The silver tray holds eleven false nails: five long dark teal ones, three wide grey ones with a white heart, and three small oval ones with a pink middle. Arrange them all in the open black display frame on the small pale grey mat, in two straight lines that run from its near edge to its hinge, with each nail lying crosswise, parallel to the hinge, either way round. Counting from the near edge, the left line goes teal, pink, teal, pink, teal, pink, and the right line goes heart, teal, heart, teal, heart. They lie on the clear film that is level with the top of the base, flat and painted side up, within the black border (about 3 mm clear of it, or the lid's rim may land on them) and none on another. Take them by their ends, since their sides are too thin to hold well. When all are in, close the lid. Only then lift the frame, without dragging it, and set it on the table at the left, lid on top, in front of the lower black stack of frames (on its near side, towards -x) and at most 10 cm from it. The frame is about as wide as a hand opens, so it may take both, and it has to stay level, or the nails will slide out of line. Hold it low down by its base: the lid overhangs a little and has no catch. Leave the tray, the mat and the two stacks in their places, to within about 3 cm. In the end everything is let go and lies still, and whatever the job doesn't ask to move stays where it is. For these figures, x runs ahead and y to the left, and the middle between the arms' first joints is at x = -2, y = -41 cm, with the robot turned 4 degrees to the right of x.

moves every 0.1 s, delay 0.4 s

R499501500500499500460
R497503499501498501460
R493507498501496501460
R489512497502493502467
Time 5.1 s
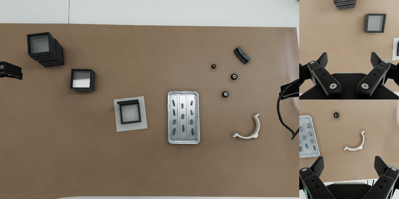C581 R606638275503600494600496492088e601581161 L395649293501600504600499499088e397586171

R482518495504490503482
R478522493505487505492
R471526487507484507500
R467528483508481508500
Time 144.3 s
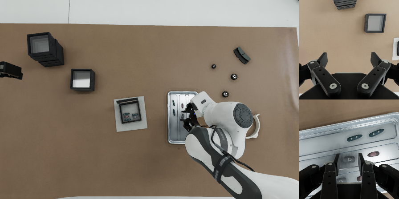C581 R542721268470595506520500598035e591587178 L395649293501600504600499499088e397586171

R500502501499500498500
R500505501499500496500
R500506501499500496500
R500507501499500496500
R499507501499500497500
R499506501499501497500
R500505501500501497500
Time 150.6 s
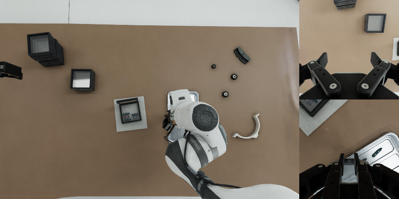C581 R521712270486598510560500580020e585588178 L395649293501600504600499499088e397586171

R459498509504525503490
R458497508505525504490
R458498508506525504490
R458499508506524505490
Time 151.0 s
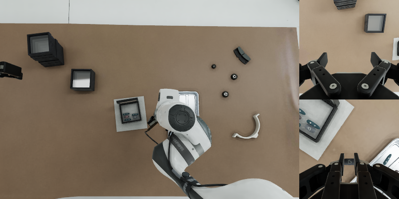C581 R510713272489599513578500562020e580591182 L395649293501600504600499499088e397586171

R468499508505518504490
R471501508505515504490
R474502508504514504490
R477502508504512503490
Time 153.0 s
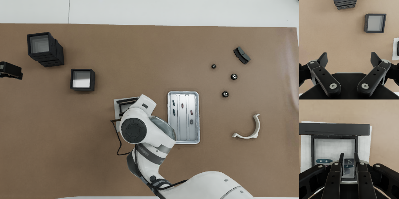C581 R489720275497597525598499518020e566600187 L395649293501600504600499499088e397586171

R496499500
hold
hold
hold
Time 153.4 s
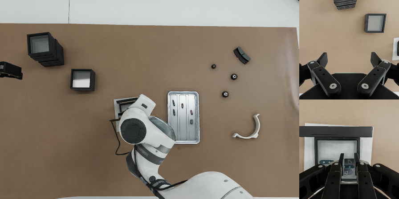C581 R488719275495596526599500517020e565600187 L395649293501600504600499499088e397586171

hold
R500504499
R500507499
R500506499
R501506499
R501505500
R501504500
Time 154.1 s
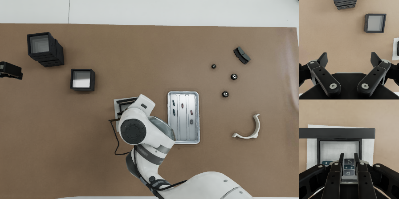C581 R487719275495596527599501517020e565600187 L395649293501600504600499499088e397586171

R501503500
R501502500
R502502500
hold
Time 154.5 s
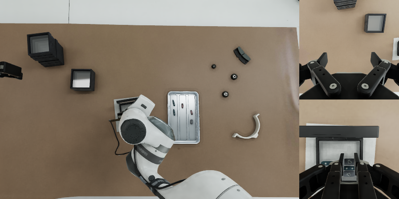C581 R487721275495596526599501517020e565601187 L395649293501600504600499499088e397586171

hold
hold
hold
hold
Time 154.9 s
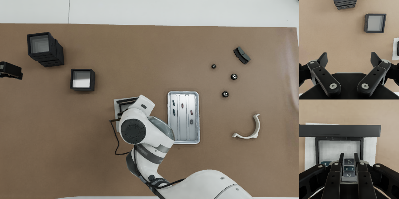C581 R487721275495596526599501517020e565601188 L395649293501600504600499499088e397586171

hold
hold
hold
R501500499500500500514
R501500499500500500507
R501500499500500500507
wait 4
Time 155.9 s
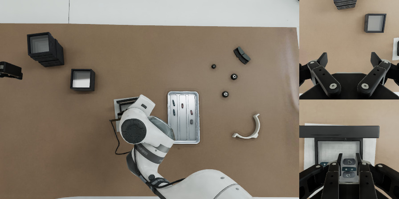C581 R487722275495596526599501517027e565601188 L395649293501600504600499499088e397586171

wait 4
R500498500
R500497500
R500496500
R500494500
R502487500
R503481500500498500500
R507478499500496499500
R511476498500493499500
R518479496499488498506
R523482495497485498506
R527485493496482498505
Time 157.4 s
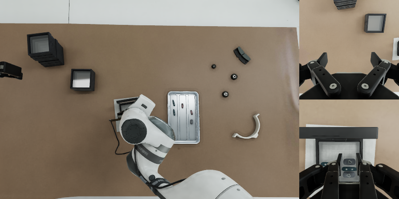C581 R487719276494596527599502517027e566600187 L395649293501600504600499499088e397586171

R529488492495480499500
R532491491495477499500
R533492491495474499500
R534493491495473499500
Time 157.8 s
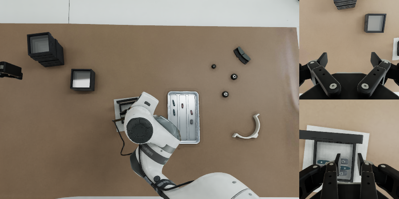C581 R492715277492596527596500528033e569598186 L395649293501600504600499499088e397586171

R534494491495472499500
R534494490495472498500
R534494490495472498500
R534494489496472498500
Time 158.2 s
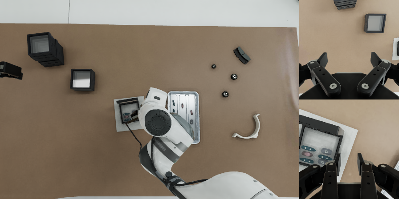C581 R502714277489597520587499550032e575595185 L395649293501600504600499499088e397586171

R534493488496472498500
R535493487497472499500
R535492487497471500500
R535492487498471501500
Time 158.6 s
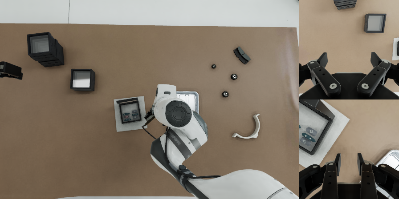C581 R513714277487598514570499571032e581593185 L395649293501600504600499499088e397586171

R535492487498471502500
R535492487499472503500
R534492487499472504500
R534491487499472504500
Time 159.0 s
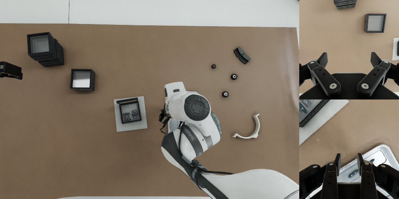C581 R524715277485598509548499588032e585591183 L395649293501600504600499499088e397586171

R533491487499472504500
R531493488499473504500
R528495489499474504500
R523498489498477503500
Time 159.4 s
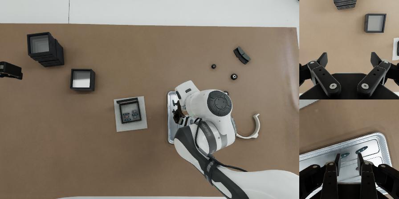C581 R536715276481598505523499597032e589589181 L395649293501600504600499499088e397586171

R518501490498480503500
R508499491498486503500
R504502492498488503500
R501503493498490503500
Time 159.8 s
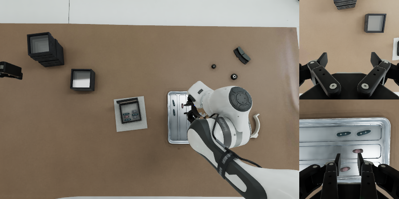C581 R547715275479598500498499600032e592588180 L395649293501600504600499499088e397586171

R501505494498491503500
R499506495498493503500
R498508497498494503500
R496509498498495503500
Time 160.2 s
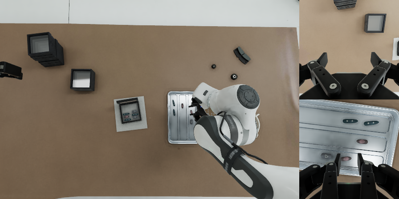C581 R551717274479598498487500599032e594588180 L395649293501600504600499499088e397586171

R495510499498495503500
R495510500499496503500
R495508502499496503500
R495505503500497503500
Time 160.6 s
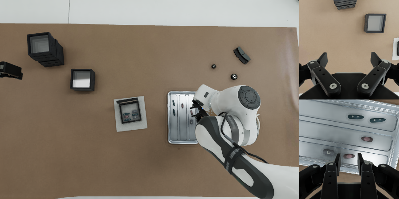C581 R553719272480598496483500599032e594588181 L395649293501600504600499499088e397586171

R494502503500497503500
R494501503500497503500
R494500503500497503500
R494500503500497503500
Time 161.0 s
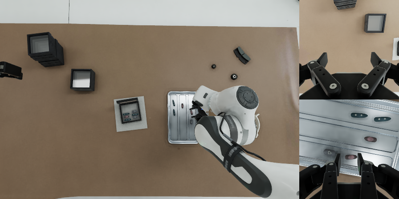C581 R553721272480598495482501598032e594588182 L395649293501600504600499499088e397586171

R494500503500498503500
R495501503
R496501503
R497500503
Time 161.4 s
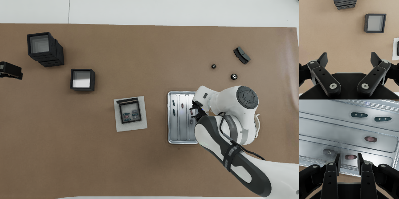C581 R553721272479598495481501598032e594589183 L395649293501600504600499499088e397586171

R498499503
R499499502
hold
hold
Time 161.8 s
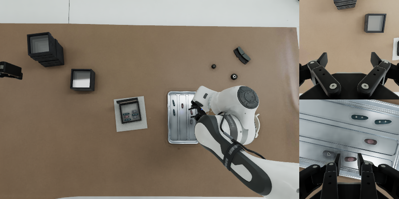C581 R552722272477597495480500598032e594589183 L395649293501600504600499499088e397586171

hold
hold
R500503499
R500506499500500498500
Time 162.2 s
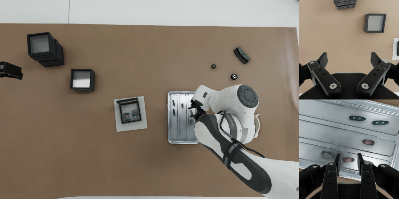C581 R552722273477597495480500598032e594589184 L395649293501600504600499499088e397586171

R500506499
R500506500
R500507501
R500506501
R500505501
R501504501
R501503501
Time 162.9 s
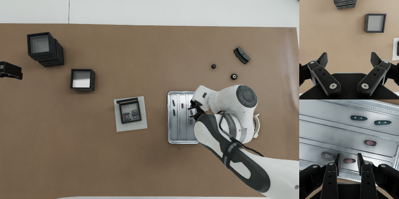C581 R552723272477597494480501598032e594590184 L395649293501600504600499499088e397586171

R501502501
R501502501
R501501501
hold
